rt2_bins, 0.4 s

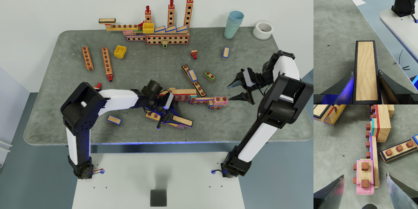R 311 -330 120, 0 70 -71, 100 0 1, 54. L 211 -97 60, -31 -81 -50, -93 36 0, 31. Camera -125 -9 823, 48 1 -88, -1 -100 -1

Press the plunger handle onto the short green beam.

0 123 158 125 111 129 120 98 128 123 144 114 128 123 100
